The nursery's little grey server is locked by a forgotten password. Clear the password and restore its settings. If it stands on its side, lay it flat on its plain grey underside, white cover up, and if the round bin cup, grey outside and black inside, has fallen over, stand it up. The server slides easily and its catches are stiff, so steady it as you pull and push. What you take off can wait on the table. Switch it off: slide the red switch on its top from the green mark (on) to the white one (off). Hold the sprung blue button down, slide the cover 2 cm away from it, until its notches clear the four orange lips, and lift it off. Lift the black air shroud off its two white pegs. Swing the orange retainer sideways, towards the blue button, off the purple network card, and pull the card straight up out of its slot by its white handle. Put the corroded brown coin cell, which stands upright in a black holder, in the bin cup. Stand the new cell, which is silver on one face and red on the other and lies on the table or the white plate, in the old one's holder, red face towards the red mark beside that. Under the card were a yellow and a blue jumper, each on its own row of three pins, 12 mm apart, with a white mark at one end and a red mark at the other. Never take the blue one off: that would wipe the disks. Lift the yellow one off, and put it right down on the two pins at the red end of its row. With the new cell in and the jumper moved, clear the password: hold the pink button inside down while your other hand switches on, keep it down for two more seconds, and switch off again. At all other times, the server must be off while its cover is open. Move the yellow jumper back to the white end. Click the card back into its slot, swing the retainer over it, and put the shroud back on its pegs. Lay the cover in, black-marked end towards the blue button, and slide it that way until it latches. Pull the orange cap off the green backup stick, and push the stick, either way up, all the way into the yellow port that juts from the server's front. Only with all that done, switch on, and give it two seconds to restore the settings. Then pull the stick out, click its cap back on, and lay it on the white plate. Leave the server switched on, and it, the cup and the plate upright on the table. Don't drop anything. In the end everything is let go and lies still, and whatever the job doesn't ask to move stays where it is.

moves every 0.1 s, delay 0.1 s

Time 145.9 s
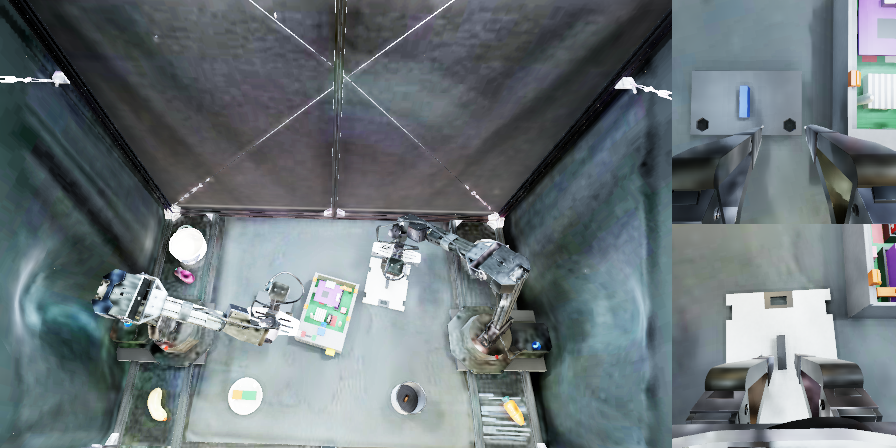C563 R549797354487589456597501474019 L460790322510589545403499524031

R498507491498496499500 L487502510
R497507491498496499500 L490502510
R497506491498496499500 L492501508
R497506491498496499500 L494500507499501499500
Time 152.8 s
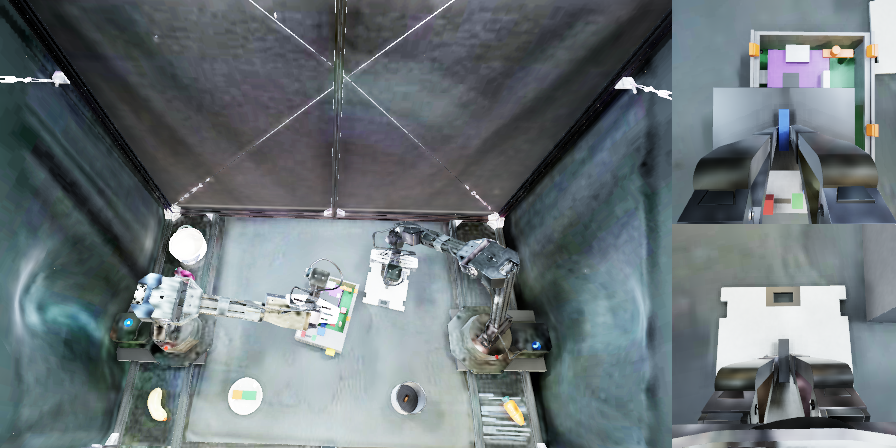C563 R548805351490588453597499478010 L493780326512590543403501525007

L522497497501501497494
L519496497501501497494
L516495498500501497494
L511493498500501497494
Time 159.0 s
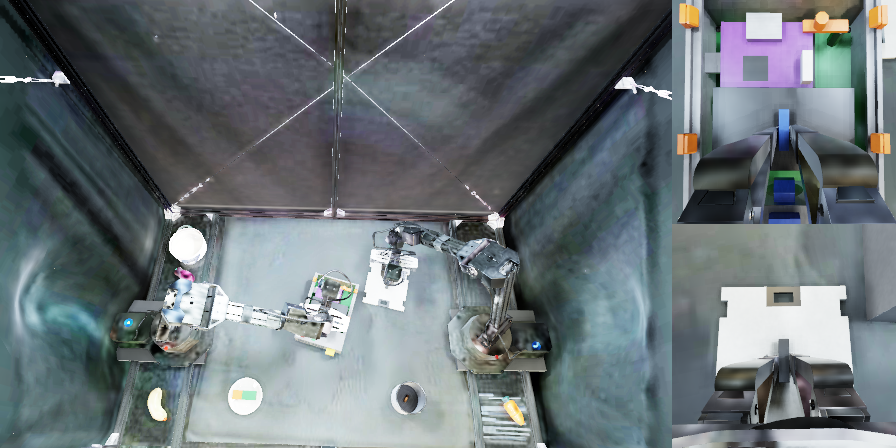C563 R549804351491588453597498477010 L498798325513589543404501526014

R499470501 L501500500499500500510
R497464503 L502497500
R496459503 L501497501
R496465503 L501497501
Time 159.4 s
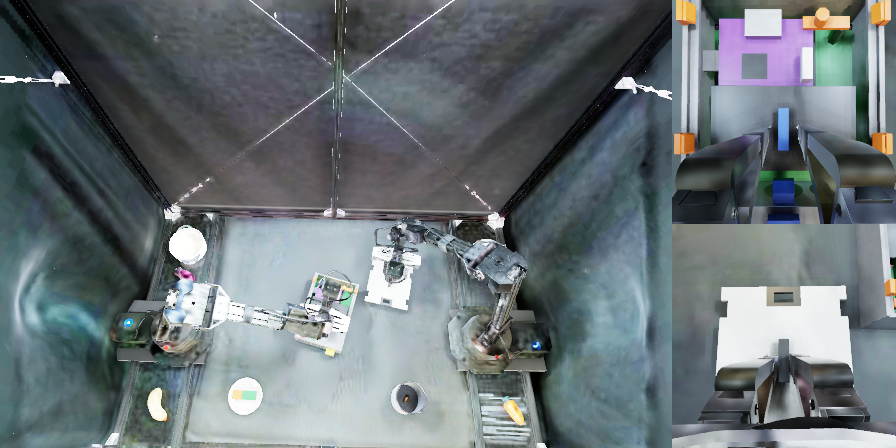C563 R549795350491587452597497477010 L498798325512590543404501526019

R494465501 L502487502501500498500
R491461501 L503478502501500497500
R478468497501500503491 L503470502501500497500
R465479492502500503491 L502466501
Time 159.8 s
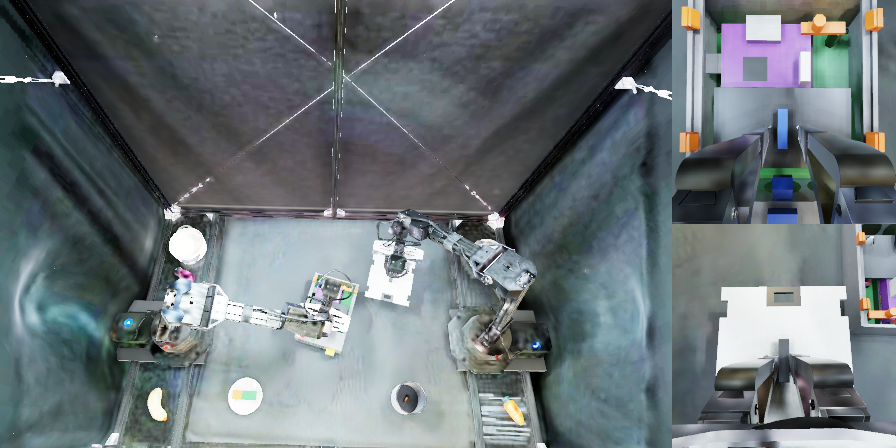C563 R548784351490588453597498476010 L499794325513589543404502526019

R457488487501500503491 L501465500
R467493490 L501475500
R467496492 L503483490
R462497492500501502491 L505488480502500499500
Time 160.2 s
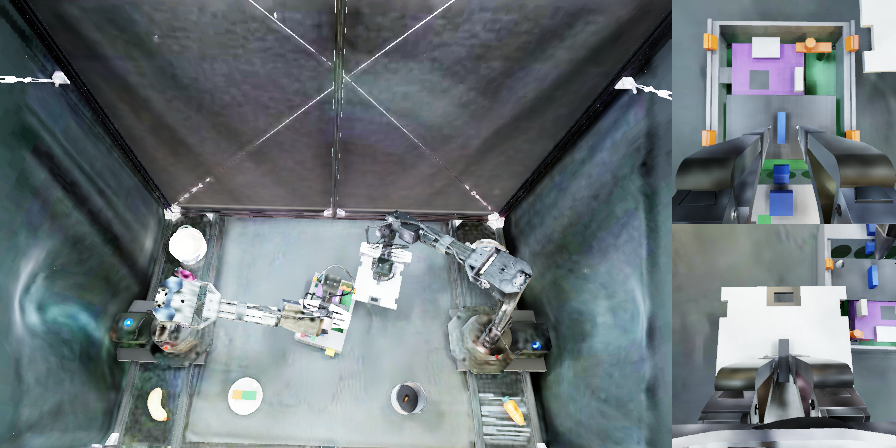C563 R535782347489588454597499475010 L499785325513589544403502526019

R456496488 L506490471503501499500
R464496489500500503491 L505494473503502499500
R464498489500500503491 L505503472504501500500
R461500490500501503491 L506510470505500500500
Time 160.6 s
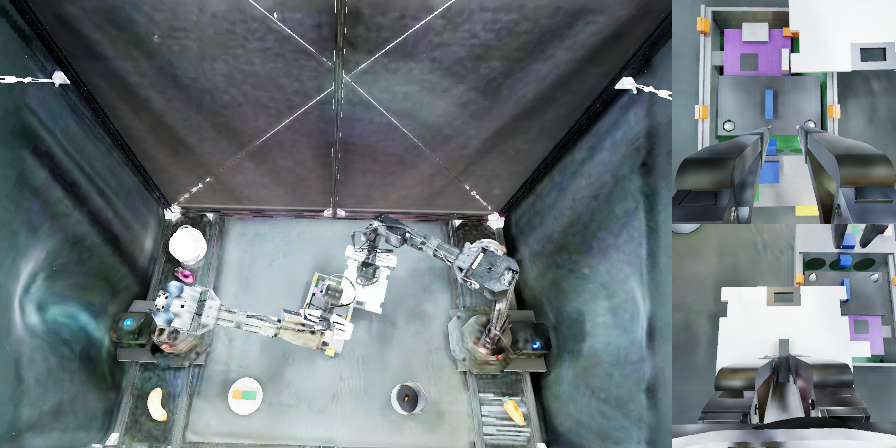C563 R525782344488588454597500474010 L501784317515588546404502526019

R456500488 L507514465505500500500
R465499489500500503491 L506511470504501500500
R465501490500501503491 L504508478503501500500
R464504491 L503507487
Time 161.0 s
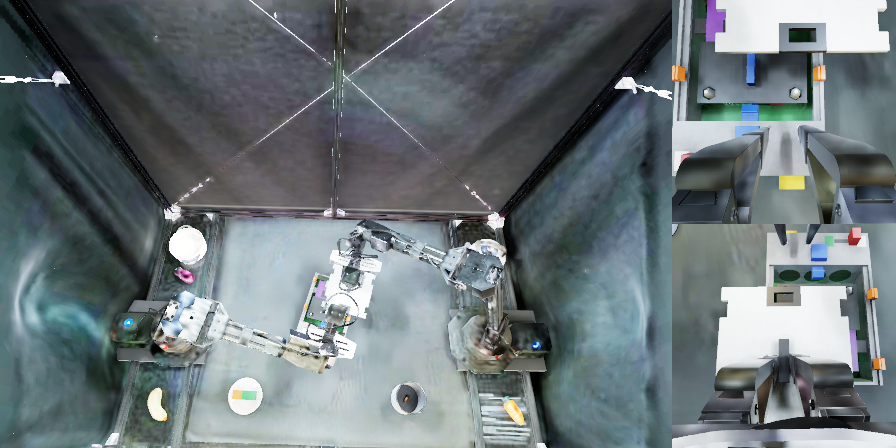C563 R514784340487588454596500473010 L503788306514586550404501527019

R463505490 L502507490
R467503489 L502505490502500499500
R475500492 L502503491
R485502495 L501503493
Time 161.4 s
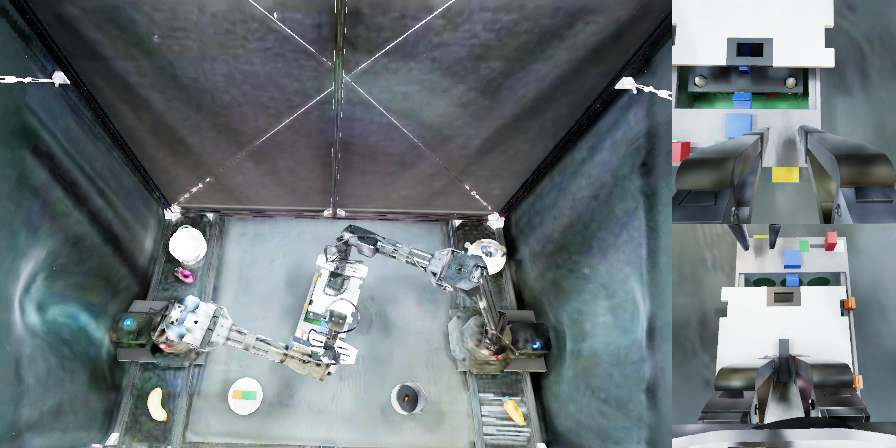C563 R504787337487588454596500472010 L503790304514585551403501526019

R492505497500501503491 L500504496
R494505497 L500503497
R496503496 L500505498
R497500497 L500507498
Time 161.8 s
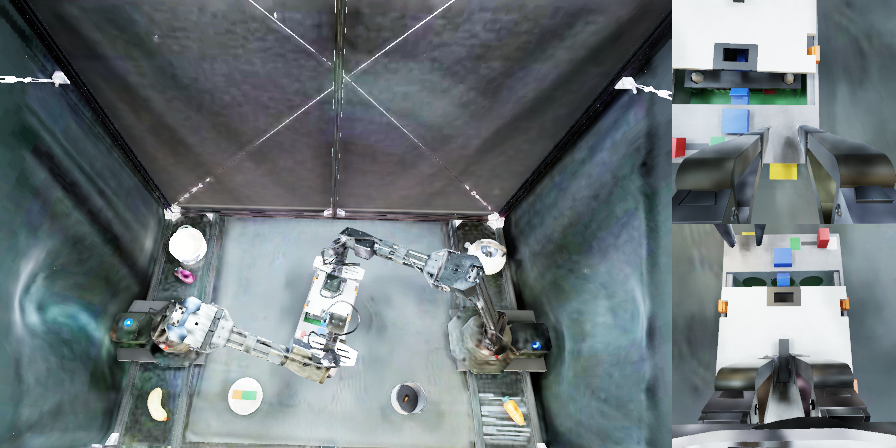C563 R503790337484588455595502470010 L503791304514585551403501526019

R497498496 L499508498
R498498496 L498508498
R498499497 L497509498
R498498498 L495510497
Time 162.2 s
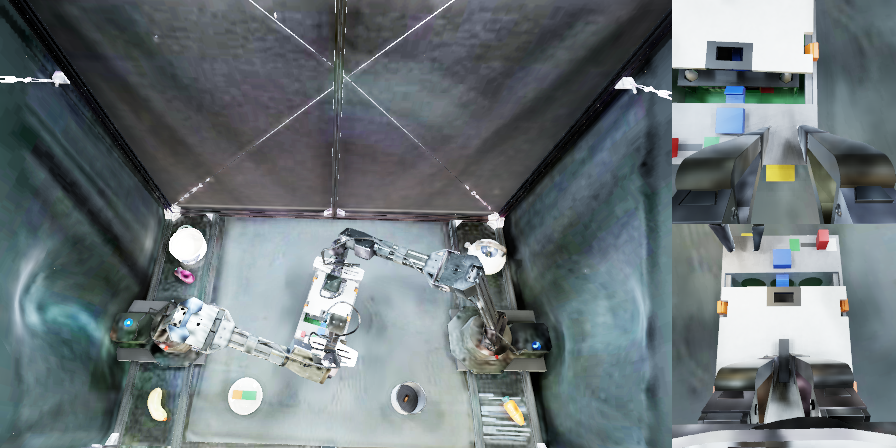C563 R502790337484588455596502471010 L504793304515585551403502526019

R499499498 L494510497
L495507497
L496506497
L495506497
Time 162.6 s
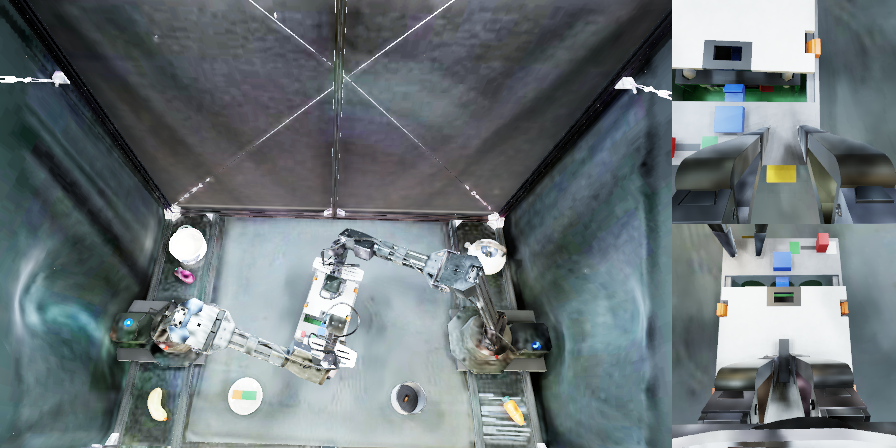C563 R502790336484588454596503471010 L504794303515584552403502526020

L495506497
L496506497
L496506497
L496506497
L495506497
R500499499 L495506497
R499499498500498500491 L496506497
R499500497 L496506497
R499501498 L496506497
R498504500 L495506497
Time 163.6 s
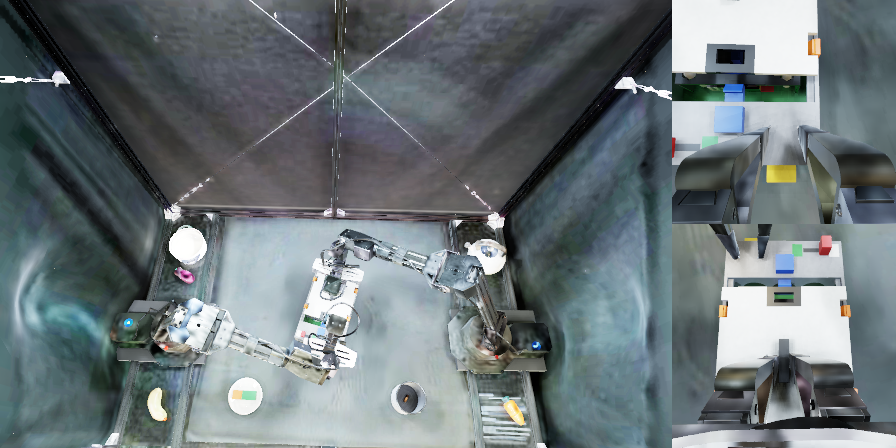C563 R502790335485587454596502473010 L504794303516584552403502526020

R498507502 L495506497
R499510502500500499491 L496506497
R500508501 L496506497
R500505501 L496506497
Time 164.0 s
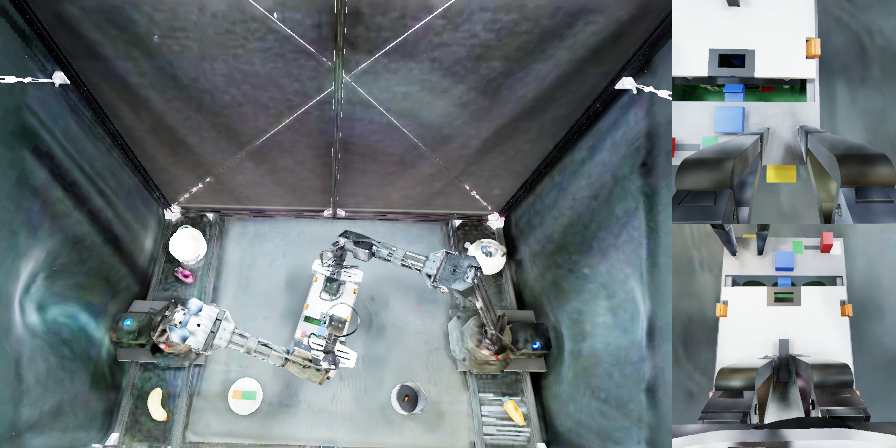C563 R502792335485587454596502473010 L504794303516584552403502526020

R499503501 L495506497
R499502501 L495506497
L496506497
L496506497
L496506497
L496506497
L495506497
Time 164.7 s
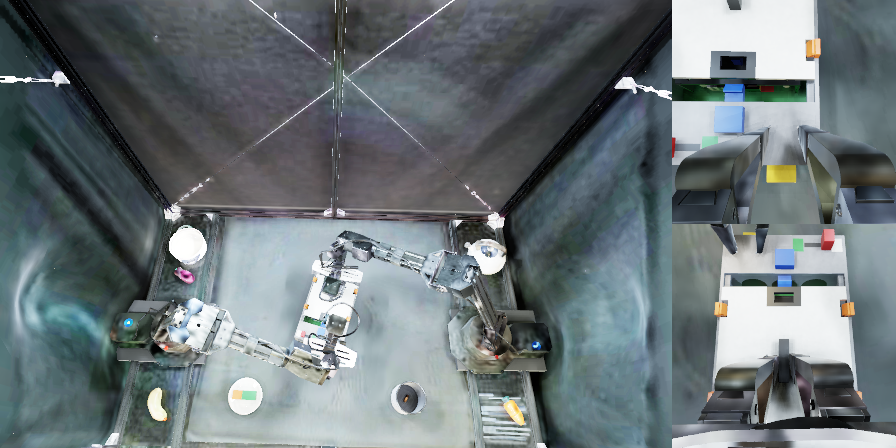C563 R502792336486587454596501473010 L504794303516584552403502526020

L495506497
L496506497
L496506497
L496506497
L495506497
R500502500 L495506497
R500505500500500499491 L496506497
R500507500 L496506497
R500505500 L496506497
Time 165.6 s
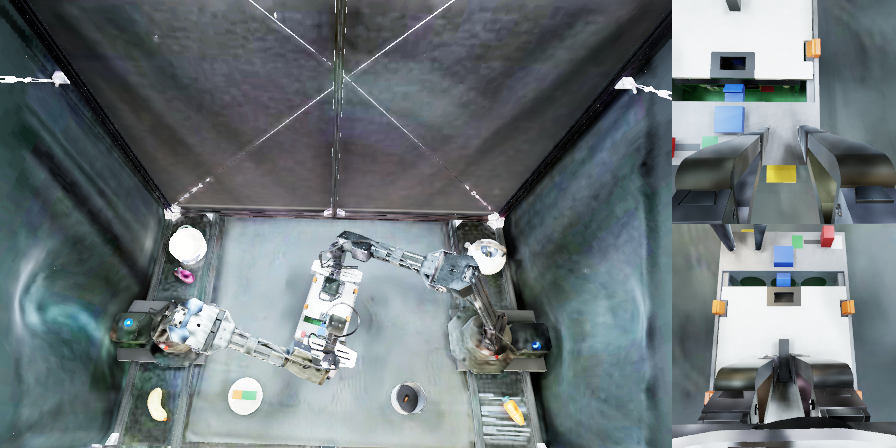C563 R502793336486588454596501473010 L504794303516584552403502526020

R500504499 L495506497
R500504499 L495506497
R501505499 L496506497
R500504499 L496506497
R500504499 L496506497
R501504499 L495506497
R501504499 L495506497
R501504499 L496506497
R499502494 L495507498
R497501488 L495508498
R498501488 L495507498
R496501485 L495508499
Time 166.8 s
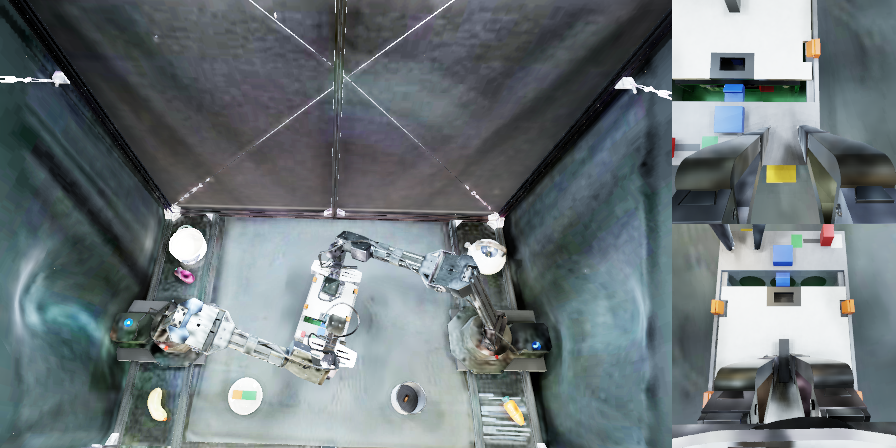C563 R502793336486588454596501473010 L504794303516584552404502526020

R496500481 L495508500
R495500479 L494508501
R496500482 L495508500
R497500481498498499491 L495508502500499502500
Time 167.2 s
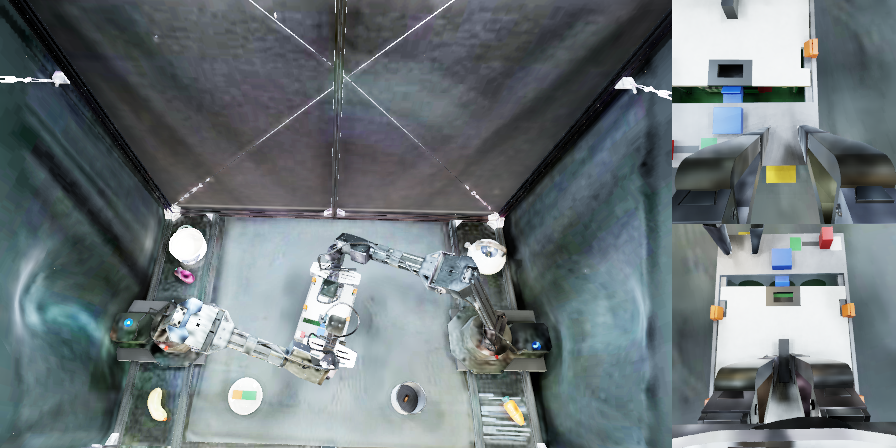C563 R501793334486588455596501472010 L504794303516584551404503527020

R497499479498497499491 L495508503
R497499476498497499491 L495507505501498502500
R497500476498497499491 L494508506501498502500
R497499480498497500491 L494508506501498503500
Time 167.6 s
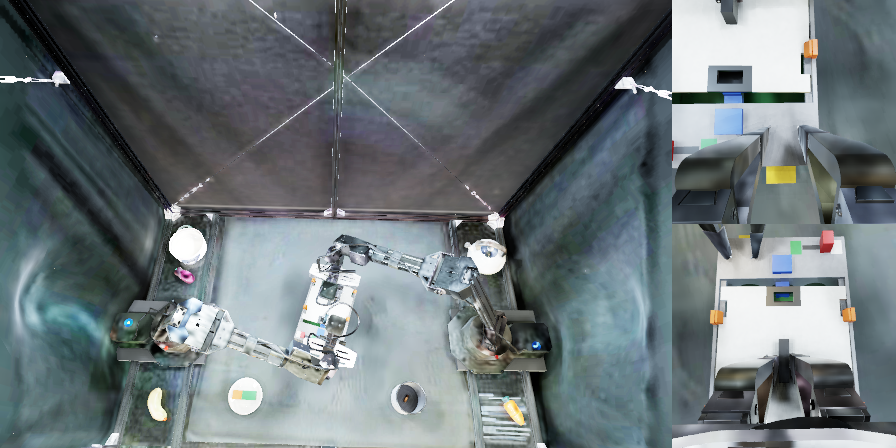C563 R500793331487588454596500473010 L504794303517584552404503527020

R499499485 L495508505
R500500490 L495508505
R500499489 L495508504
R500500490 L495508505
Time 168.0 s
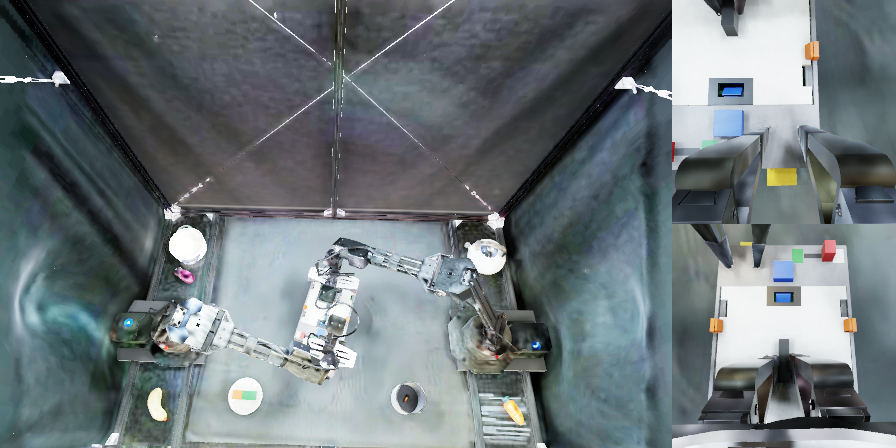C563 R500793330487588454597500474010 L504794304516584552404502526020

R500500490 L495508504
R500500490 L495508504
R500500490 L495508505
R500500490 L495508505
R500500490 L495508504
R500500491 L495508504
R500500490 L495508504
R500500490 L495508505
R500500490 L495508504
R500499491 L495508505
R500500490 L495508504
R500500490 L495508505
R501500495 L495508503
R501500498499500499491 L494508502500499502500
R501500501 L494508501
L494508501
R502499503 L494508499
R502500506500501500491 L493508498500500502500
R502499510 L493508497
R503499512 L493508497
R503500511 L493508497
R502500511 L493507498
R502500510 L493508498
R502500510 L493508498
R502500510 L493508498
R502500510 L493508498
R502500510 L493508498
R502499509 L493508498
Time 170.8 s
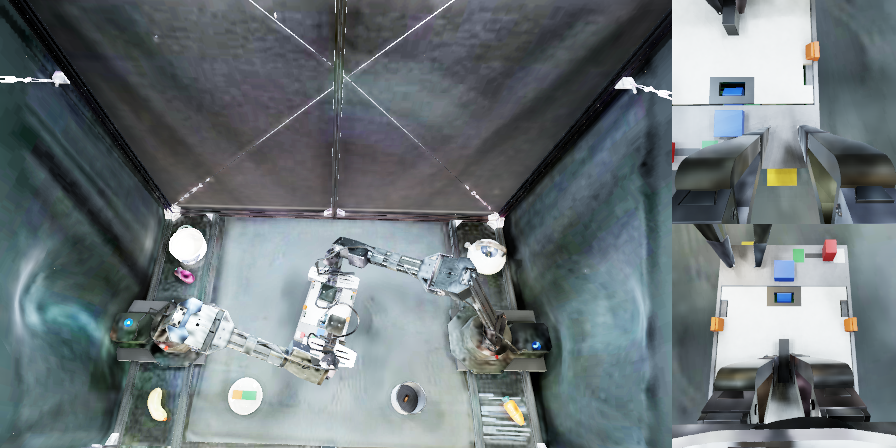C563 R500793331487587453597500474010 L504794304516584552404502526020

R501499508 L493508498
R502500508 L493508498
R500499505501502500535 L493508498499500502518
R500499501501502500535 L493508498499500502518
R498499494501501500526 L497502499500500502510
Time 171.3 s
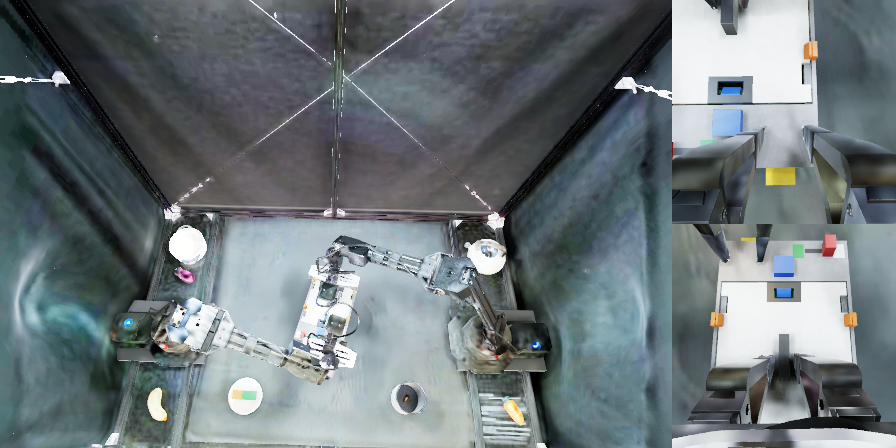C563 R501793335486588454596501472037 L504794303517584551404503527036

R496498483500499500507 L503497501
R496483480 L502484500500500503500
R497468481 L501470499499501502500
R498461479496495501500 L494473495497506504500
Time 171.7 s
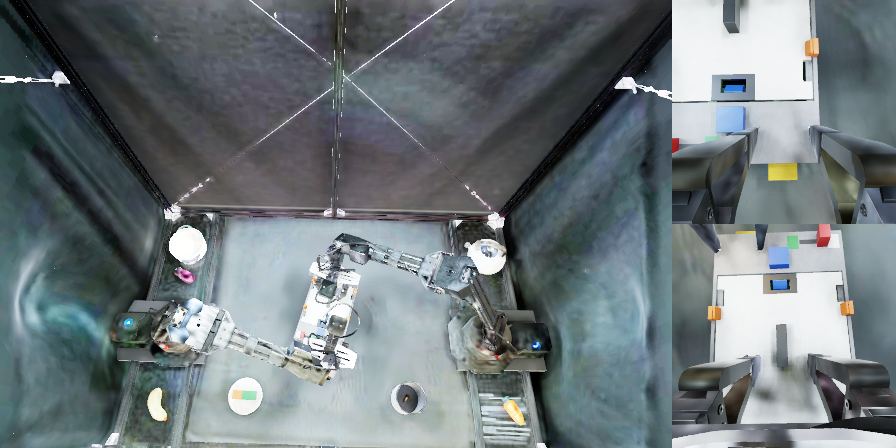C563 R501792334487588454596498470044 L503791303513585551404498528037

R497460477493493503500 L489477491494510505500
R498471473489490503500 L483485488492513508500
R499479470486488503500 L478491487492514510500
R501487468483487502500 L477494486491515510500
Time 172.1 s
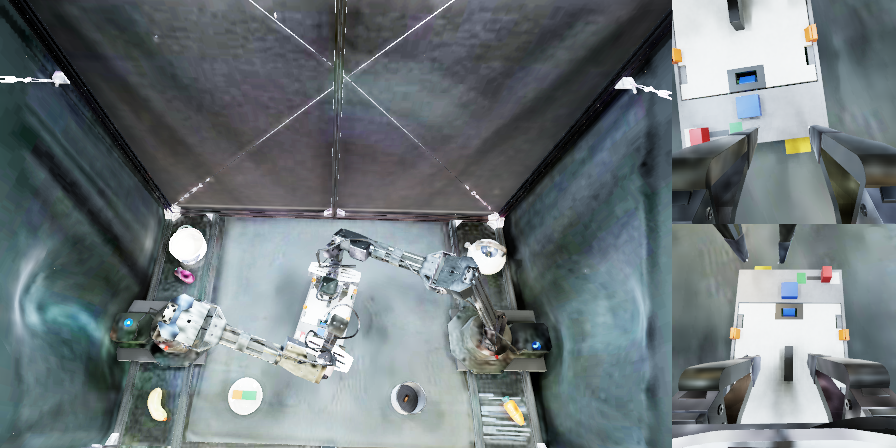C563 R501782329490582444598498480044 L498787298511590542410491542037

R502495467480487501500 L476495485491515510500
R502496468480487501500 L476496484491515510500
R502496467480487501500 L476498484491515510500
R503495467480487501500 L476500484491516510500
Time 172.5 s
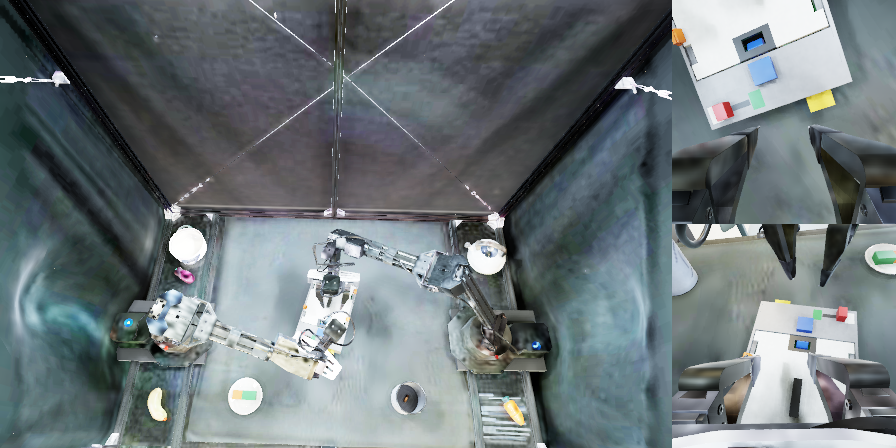C563 R503782321498567426600496494044 L489787293504595530422485560037

R504496467480486501500 L475502484491516511500
R503496467480486501500 L475503483491515511500
R503495465480486501500 L475504483491515511500
R502495471487490501500 L475504482491516511500
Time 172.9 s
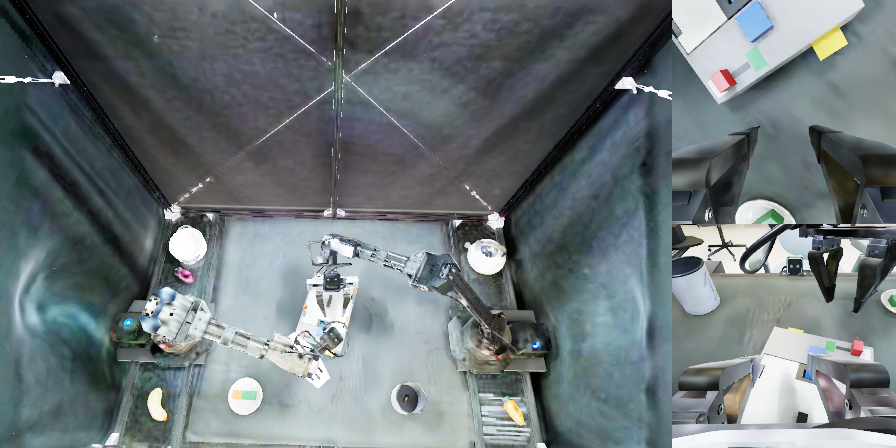C563 R504782314509546412600498509044 L480790287494598518440482578037

R500496478493493501500 L475505482491516511500
R499496484497496501500 L474505482491516511500
R499496486499497500500 L474504482491516511500
R499496486499497500500 L475504482491516511500
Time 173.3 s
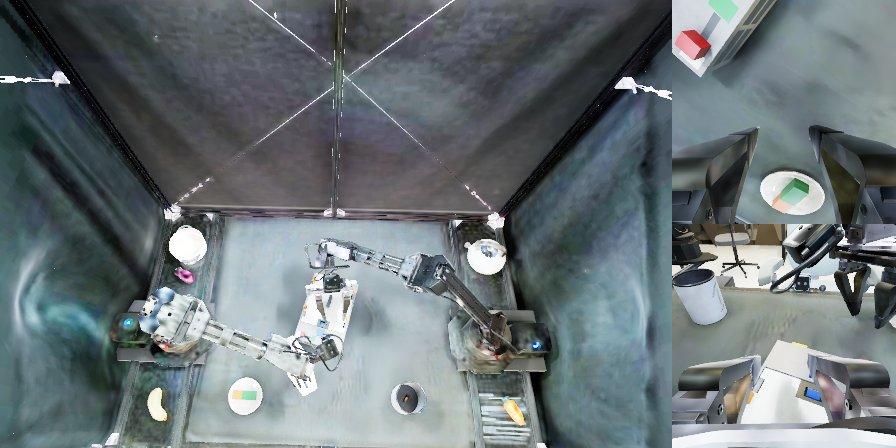C563 R504781313511543411599499512044 L471792282482598509460484590037

R500496486499497500500 L474505482491516511500
R500497488 L474506482492516511500
R500497493 L474507482492516512500
R500498497 L475508483492515512500
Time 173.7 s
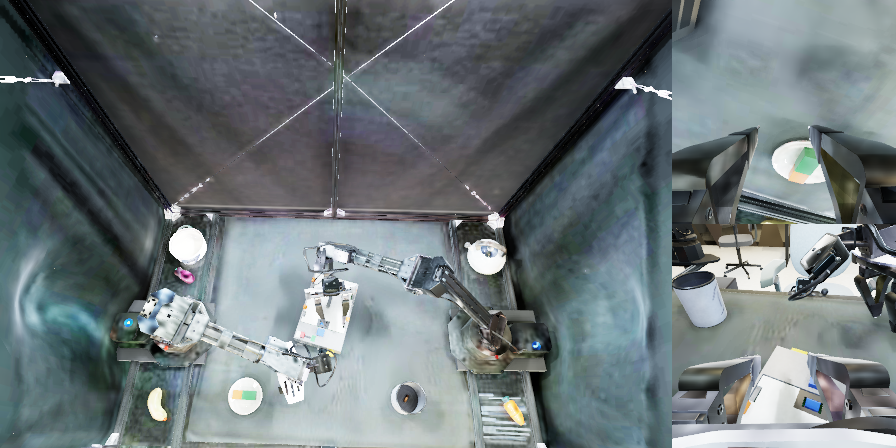C563 R504781310513543411599499514044 L463794276470595503481491598037

R500498499 L478508486493512510500
R500498499 L481506488494510508500
R500498500 L488504492497506505500
L489504493498505505500
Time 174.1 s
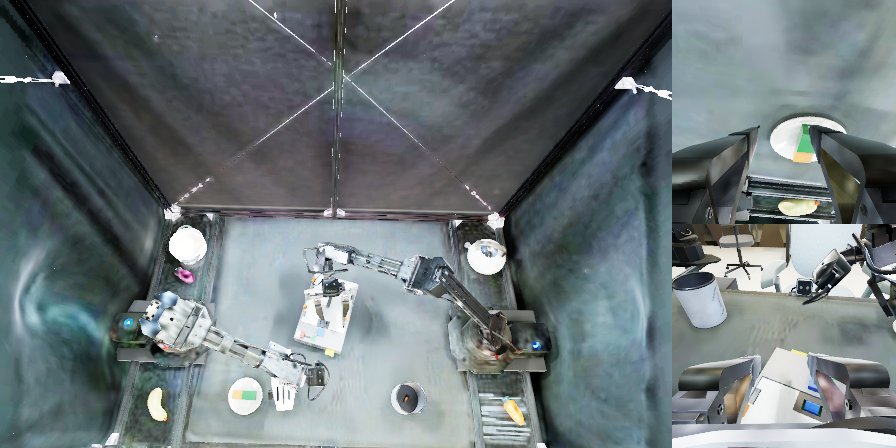C563 R504781310513543411599499514044 L458795273463593501491495600037

L490504494498506505500
L489504493497506505500
L490503494497505504500
L490503493497505504500
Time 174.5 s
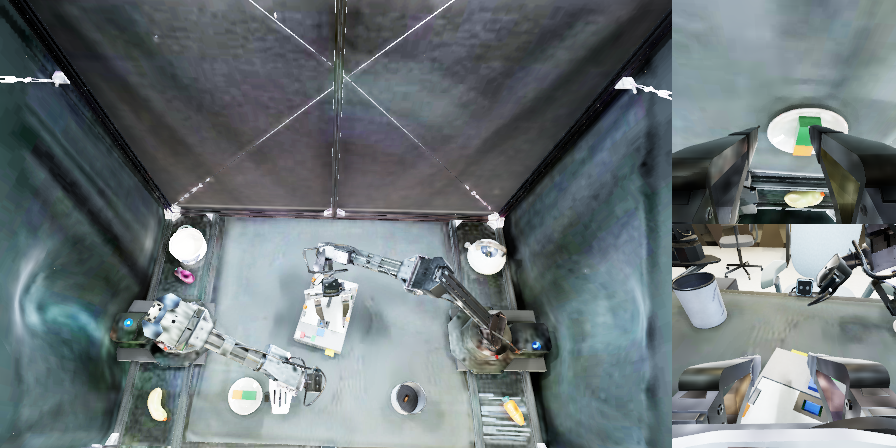C563 R504781310513543410599499514044 L455796271459591501497498600037

L490504494497505505500
L491504495498505504500
L493502497499503503500
L496501498
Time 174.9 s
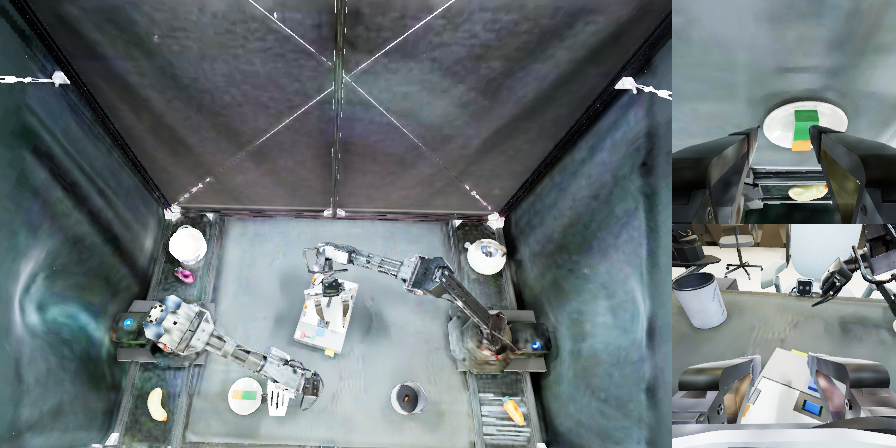C563 R504781310513543410599499514044 L453797270456590500502501600037

L496501498
L497501498
L497501498
L497501499
hold
